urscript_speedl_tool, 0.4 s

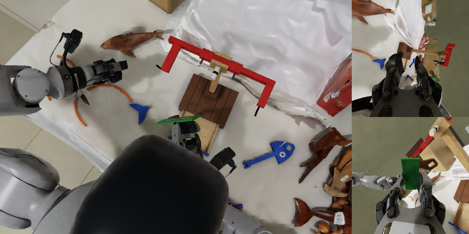R 12 960 209, -24 -36 90, 58 69 43, 35. L -145 1006 372, 78 48 40, 50 -86 5, 27. Camera 1221, 0 97 23, 100 0 0

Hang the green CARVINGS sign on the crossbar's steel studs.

speedl(in_tool([-0.001, -0.001, 0.000, 0.00, 0.00, 0.00]), a=5) # right
rq_move(255) # right
speedl(in_tool([-0.152, 0.023, -0.011, -0.42, -0.58, -1.25]), a=5) # left
rq_move(199) # left
